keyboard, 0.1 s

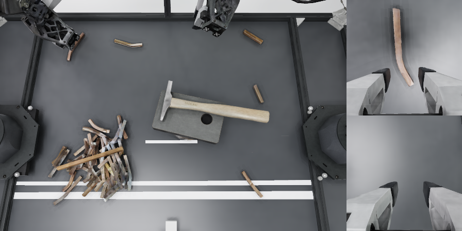R 54 544 422, -50 86 7, 14 0 99, 27. L -328 648 431, 9 98 16, 86 0 -51, 31. Camera 704, -1 96 29, 100 1 0

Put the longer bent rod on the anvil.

L> w2
